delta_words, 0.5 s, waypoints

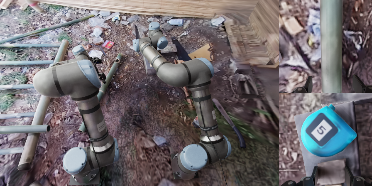R 109 973 1008, 0 100 -1, 100 0 0, 47. L -282 999 786, 30 95 -9, 91 -31 -27, 69. Camera 1070, 1 82 57, 100 -1 0

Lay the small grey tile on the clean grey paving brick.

R left 2 up 6 tipaway 0 open 17 L down 1 near 1 tipaway 0 open 1
